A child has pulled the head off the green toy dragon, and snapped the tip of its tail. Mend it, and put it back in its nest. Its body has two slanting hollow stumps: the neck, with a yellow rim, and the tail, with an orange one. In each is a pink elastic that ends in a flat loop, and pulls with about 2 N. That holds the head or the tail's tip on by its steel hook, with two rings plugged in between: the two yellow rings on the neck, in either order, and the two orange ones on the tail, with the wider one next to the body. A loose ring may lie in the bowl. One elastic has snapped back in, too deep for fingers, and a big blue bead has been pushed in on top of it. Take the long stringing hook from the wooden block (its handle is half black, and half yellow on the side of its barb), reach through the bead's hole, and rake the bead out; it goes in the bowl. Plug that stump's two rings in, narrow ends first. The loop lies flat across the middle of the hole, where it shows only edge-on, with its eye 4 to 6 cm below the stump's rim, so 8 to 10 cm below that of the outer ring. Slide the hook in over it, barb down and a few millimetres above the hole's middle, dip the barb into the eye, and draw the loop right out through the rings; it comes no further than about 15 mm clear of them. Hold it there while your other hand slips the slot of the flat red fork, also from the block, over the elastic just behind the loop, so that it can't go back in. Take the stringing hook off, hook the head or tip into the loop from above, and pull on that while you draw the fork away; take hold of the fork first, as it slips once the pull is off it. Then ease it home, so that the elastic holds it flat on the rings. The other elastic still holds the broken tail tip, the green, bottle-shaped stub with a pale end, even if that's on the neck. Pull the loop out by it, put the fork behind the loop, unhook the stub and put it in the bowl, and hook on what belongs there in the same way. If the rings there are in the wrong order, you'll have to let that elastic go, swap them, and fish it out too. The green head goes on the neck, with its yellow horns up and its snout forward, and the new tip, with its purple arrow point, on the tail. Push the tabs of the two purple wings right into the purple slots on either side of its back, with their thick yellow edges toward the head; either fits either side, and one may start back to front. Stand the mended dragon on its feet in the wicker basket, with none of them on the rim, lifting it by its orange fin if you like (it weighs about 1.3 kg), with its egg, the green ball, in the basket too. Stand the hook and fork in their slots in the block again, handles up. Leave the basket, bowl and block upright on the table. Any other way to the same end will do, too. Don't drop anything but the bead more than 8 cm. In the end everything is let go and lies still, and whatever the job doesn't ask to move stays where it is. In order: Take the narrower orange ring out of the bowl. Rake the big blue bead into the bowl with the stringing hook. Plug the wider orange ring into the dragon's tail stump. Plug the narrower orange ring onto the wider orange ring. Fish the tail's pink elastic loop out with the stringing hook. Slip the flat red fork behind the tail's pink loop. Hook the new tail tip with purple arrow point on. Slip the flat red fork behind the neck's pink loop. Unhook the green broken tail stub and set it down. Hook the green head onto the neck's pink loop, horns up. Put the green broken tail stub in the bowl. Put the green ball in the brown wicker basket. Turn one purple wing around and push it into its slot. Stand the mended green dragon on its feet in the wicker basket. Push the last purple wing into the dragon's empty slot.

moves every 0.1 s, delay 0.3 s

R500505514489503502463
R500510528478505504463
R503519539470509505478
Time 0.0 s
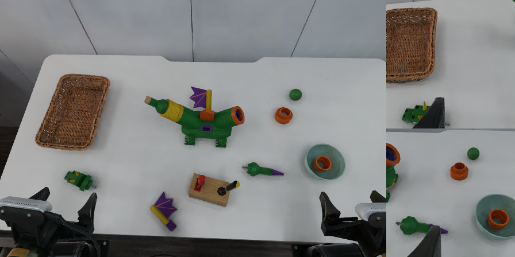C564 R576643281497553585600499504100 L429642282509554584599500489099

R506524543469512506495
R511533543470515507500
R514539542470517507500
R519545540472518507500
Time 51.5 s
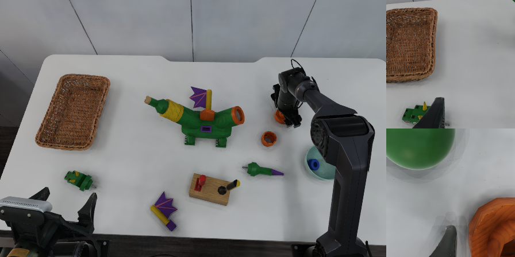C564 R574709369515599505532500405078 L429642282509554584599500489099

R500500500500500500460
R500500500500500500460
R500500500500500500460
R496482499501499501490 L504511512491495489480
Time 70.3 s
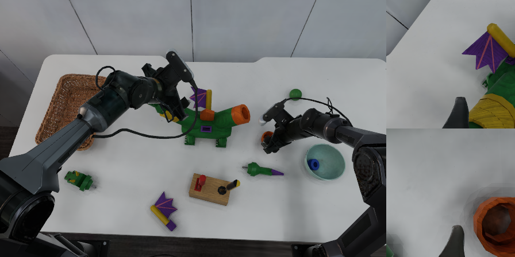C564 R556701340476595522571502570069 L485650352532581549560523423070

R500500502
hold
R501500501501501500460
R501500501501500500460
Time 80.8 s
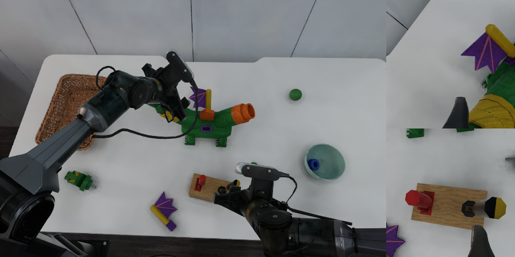C564 R522667290485586549598520494040 L485650352533581549560523423070

R496505500
R498505499
R498505499
R498505499
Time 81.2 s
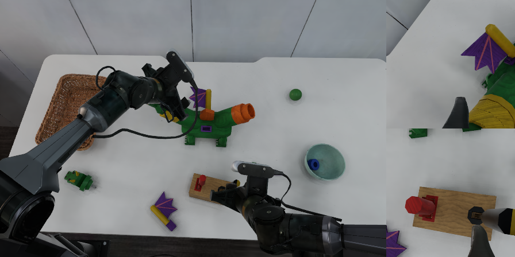C564 R521670292483585550597522495040 L485650352533581549560523423070

R498503499
R499502499
hold
hold
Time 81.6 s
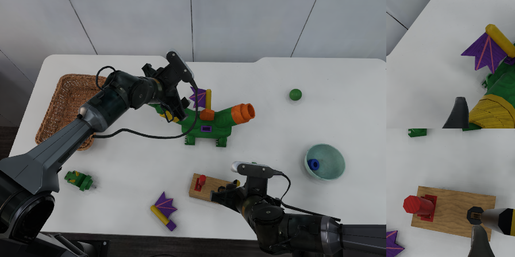C564 R520671292483585549598521496040 L485650352533581549560523423070

hold
hold
R498510506
R495521513
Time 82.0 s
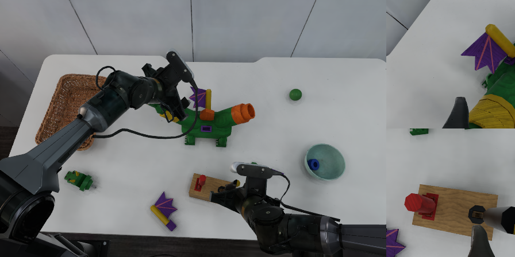C564 R520671292483585549598522497040 L485650352533581549560523423070

R494522513
R495517511
R497508506
R499503503
hold
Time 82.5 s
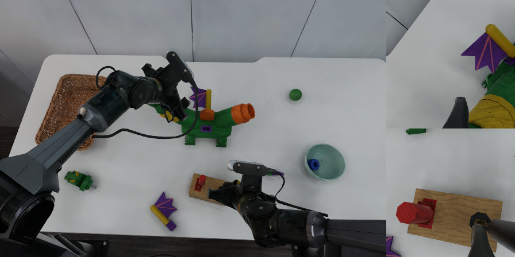C564 R519678296483586549598521497040 L485650352533581549560523423070

hold
R501500501500501500461
R501500501500501500461
R501498501500501500477
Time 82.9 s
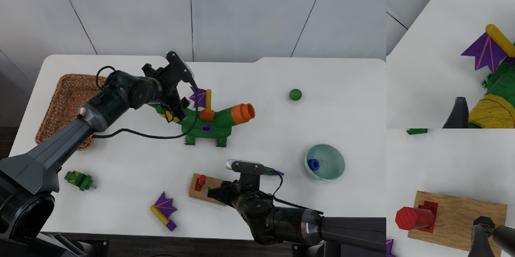C564 R518678296483585549598522497040 L485650352533581549560523423070

R500496501500501500482
R500496501500501500483
R501496501500501500483
R500496501
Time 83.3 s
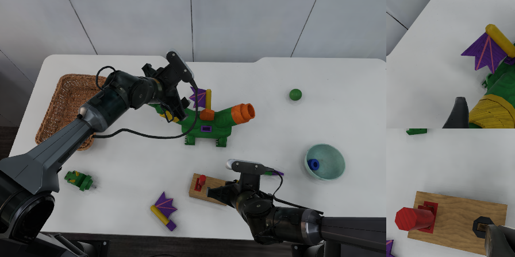C564 R518678296483585549598522497019 L485650352533581549560523423070

R500496501
R500496501
R500496501
R500496501
R500497501
R500498500
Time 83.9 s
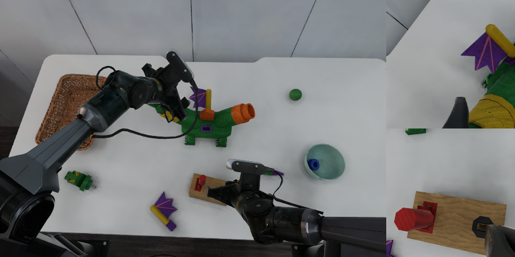C564 R519678296483586549598522496019 L485650352533581549560523423070

hold
hold
hold
hold
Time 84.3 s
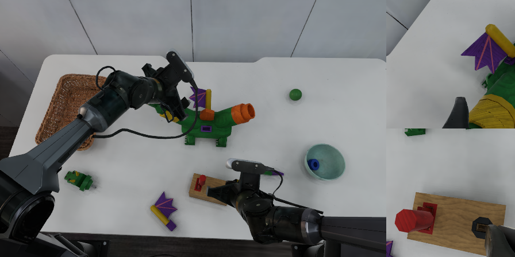C564 R519678296484586549598521496019 L485650352533581549560523423070

hold
R499492499 L510512477495511505469
R499484499 L519525455490522510469
R499478499 L516523460491520509482
R500476499500498500490 L509514475494511505500
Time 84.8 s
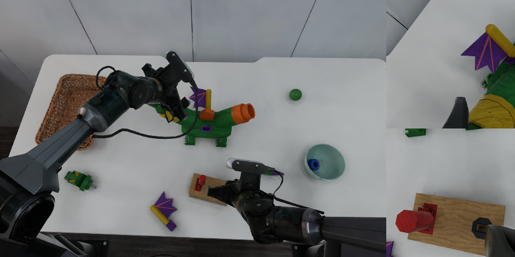C564 R519677297483585549598522495019 L486650351533581548558523422057

R500476499 L502505491497503501500
R499476499 L500503496
R499475499 L500503497
R499473499 L500502497
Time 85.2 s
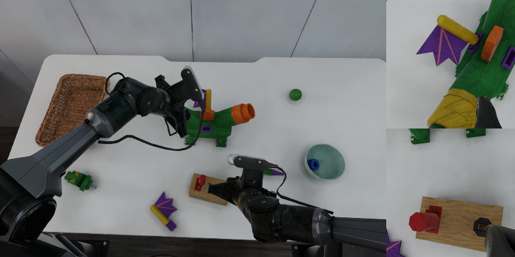C564 R519669297483585549597522495019 L490655342533587537542521412039

R509469512497503504490 L500502497
R518466525494507508490 L500502498
R530464540494510512490 L506511476495511504500
R536464547495511514490 L512520453492522508500
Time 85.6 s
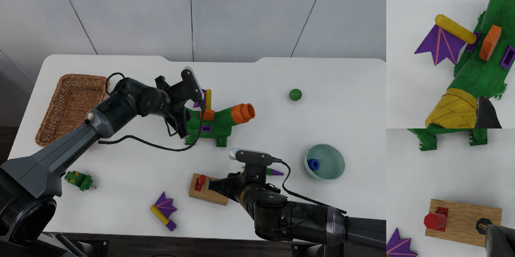C564 R519660297482585549597524495019 L490656341533587536542520412039

R541465550497511513490 L516526434489530510500
R541465552498510513490 L516527428488533510500
R543469552499507513490 L513527428488534508500
R544473551499505513490 L511527428488534507500
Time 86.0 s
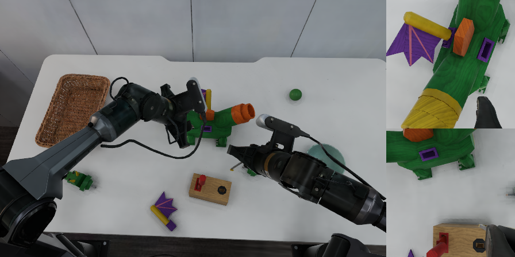C564 R531650311479587545592533478019 L492660332533591526528516405039

R545484550498500514490 L509527444491527505500
R545492551497497516490 L508526460493519503500
R544500552502492522490 L507525479496510502500
R544504553507489527490 L507525491498504501500
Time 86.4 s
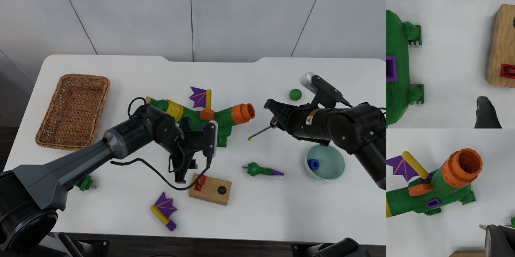C564 R550639330471584546582547466019 L496670306528596498485502401039

R530509543511491525490 L506516499
R516510533513494520490 L505509501
R499510519509497512490 L503504501
R490511510505499506490 L502503501
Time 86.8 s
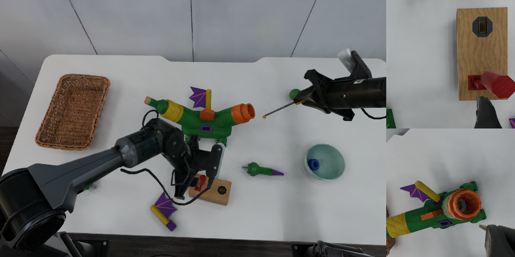C564 R564640344450575544571565471019 L497676301526596492477498403039

R488513506502501502490 L502503501
R487514506 L501503500
R492510506 L501502500
R496505505
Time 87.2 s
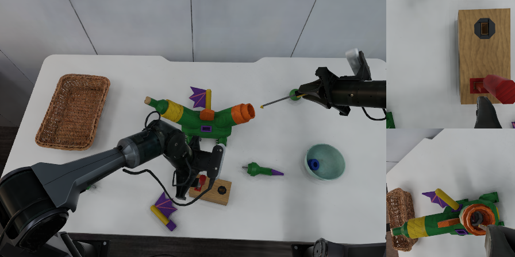C564 R565643349438563547562576480019 L498677301527596492477498403039

R499502505
R500502504
R501502504
R501503504
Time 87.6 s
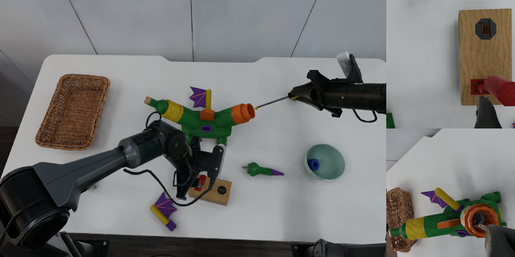C564 R562645350438563547562576481019 L498678301527596492477498403039

R501503503
R500502502
R500502501
hold
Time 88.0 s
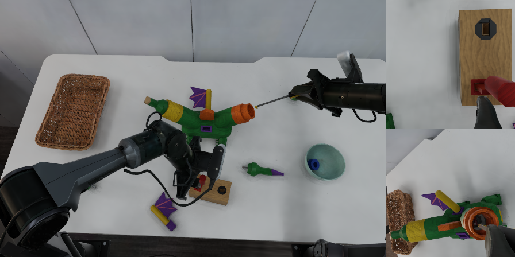C564 R563645350439562548562576480019 L498678301527596492477498403039

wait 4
L504513500
L507525500
L508526500
L506521500
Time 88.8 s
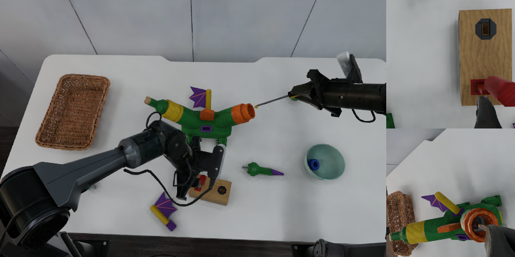C564 R563646351439562549562576480019 L498678301527596492477499403039

L504510500
L502504500
hold
hold
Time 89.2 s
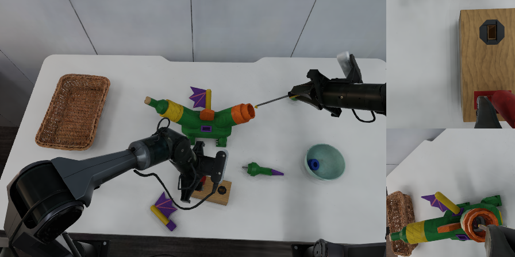C564 R563646351439562549562576480019 L501686300526596492477498403039

L500500501500499500461
L500500500500499500461
L500498501501500500478
L500495501501500501484
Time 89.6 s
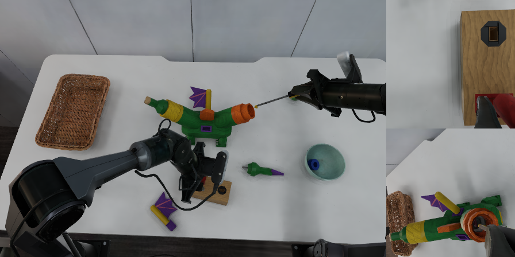C564 R563646351439562549562576480019 L501687300527596492477498403023

L500496501501500500484
L500496501500500500484
L500496501
L500496501
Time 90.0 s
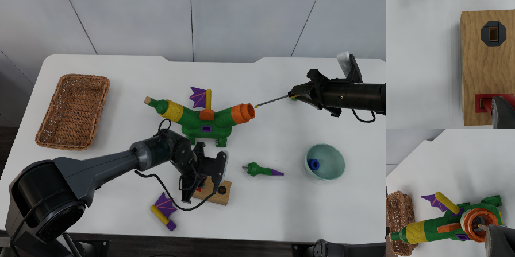C564 R563646351439562549562576480019 L501687300526596492477498403017

L500496501
L500496502
L501496502
L501496502
L501497502
L500498502
L500498502
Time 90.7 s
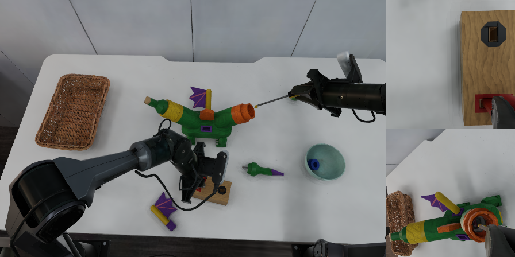C564 R563646351439562549562576480019 L501686300526596492477498403017

L500498501
hold
hold
hold
hold
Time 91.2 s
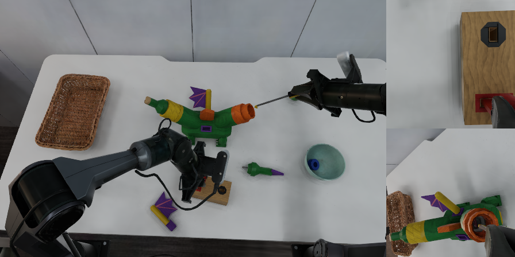C564 R563646351439562549562576480019 L501686301526596492477499403017

hold
L500492500
L500484500
L500478500
L500477500
L499477499
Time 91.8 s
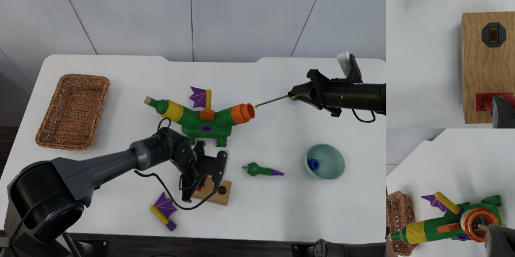C564 R563646351439562549562576480019 L501684301527596493477499403017

L498478499
L498476498
L498474498
L503467514501500493490
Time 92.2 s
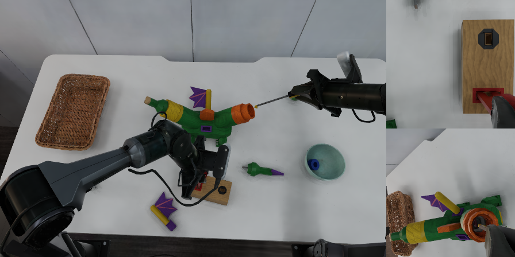C564 R563646351439562549562576480019 L501676301527596493478499403017

L509462530502499485490
L515458548505498475490
L519455557507497469490
L520455563508494465490
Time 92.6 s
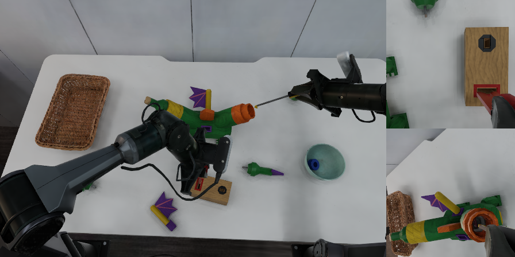C564 R563646351439562549562576480019 L502666304531595494478501402017

L521456567509492463490
L521471568505487463490
L521484568501482463490
L515495546499487475490
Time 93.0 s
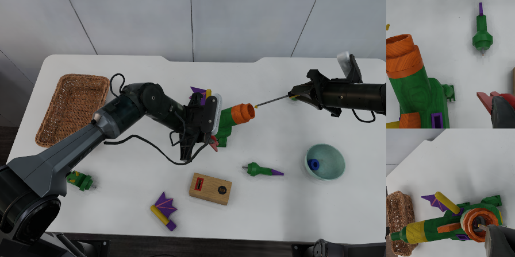C564 R563646351439562549562576480019 L507651322562579503486515402017

L508502524499492487490
L503505507498497496490
L502507500
L501508500
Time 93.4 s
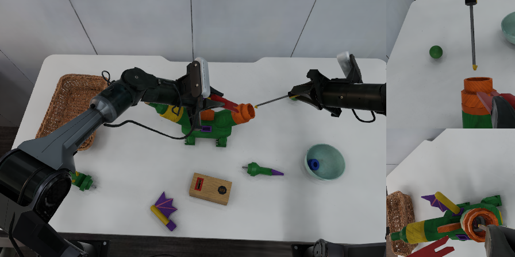C564 R563646351439562549562576480019 L513643343584551519510520403017

L501508500
L501508500
L501506500
L501503500
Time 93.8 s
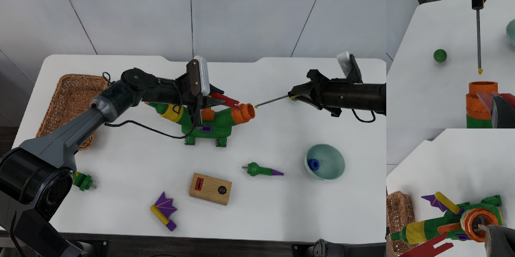C564 R563646351439562549562576480019 L513644343584550519510519402017

hold
hold
hold
R498502500501498500490
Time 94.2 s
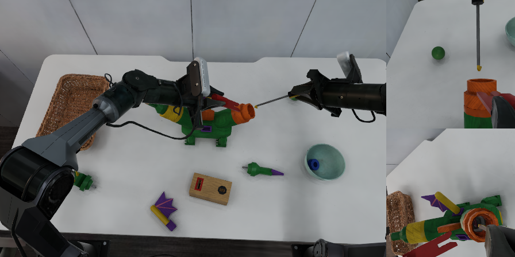C564 R563646351439562549562576480019 L513645343584551519511518402017

R496504500503497500490
R494505500504496500490
R494506500504496500490
R494505501504497500490
R494504501504497500490
R494504502
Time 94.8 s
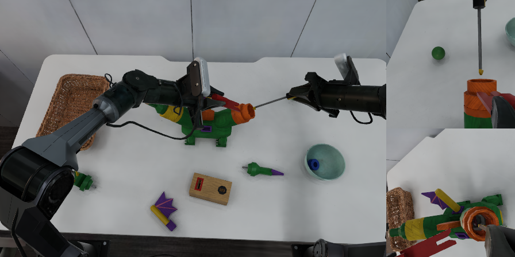C564 R561647350437561548562577484019 L513645343584551519511518402017

R494505502
R495505502
R494505501
R494505501
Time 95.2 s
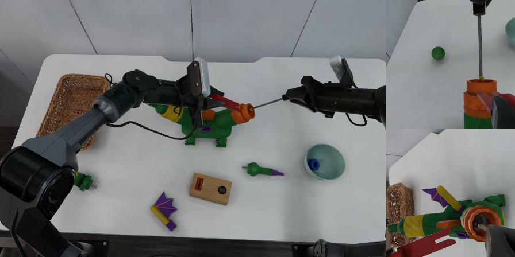C564 R559649350435559548563577489019 L513645343584551519511518402017

R494504501
R494504501
R494505502
R494505502
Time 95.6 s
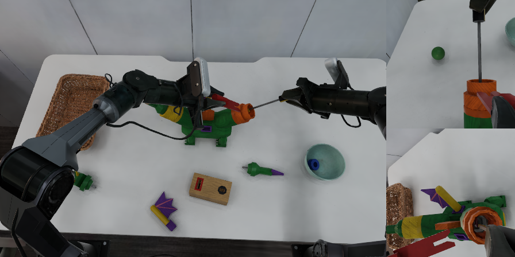C564 R557651350436559548563577489019 L513645343584551519511518402017

R494505501
R494505501
R495505501
R495505501
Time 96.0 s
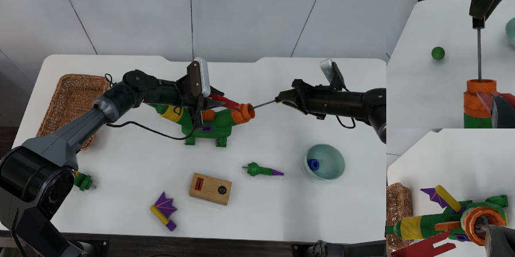C564 R555652351436559548563577489019 L513645343584551519511518402017

R494505501
R494505501
R494505502
R494505502
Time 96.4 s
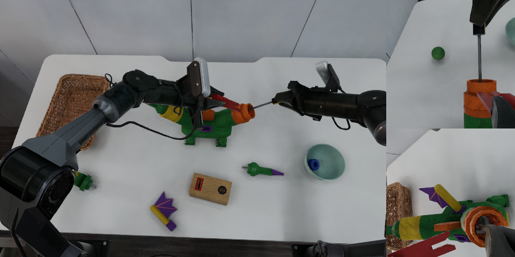C564 R553654351436559548563577489019 L513645343584551519511518402017

R494505501
R494505501
R494505501
R494504501
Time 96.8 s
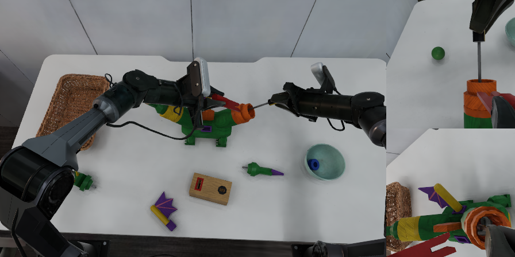C564 R551656351436559548563577489019 L513645343584551519511518402017

R494505501
R494505501
R494505501
R494505501
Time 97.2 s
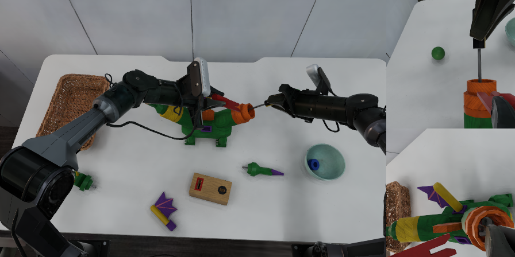C564 R549657351436559548563577489019 L513645343584551519511518402017

R494505501
R494505501
R494505501
R494505501
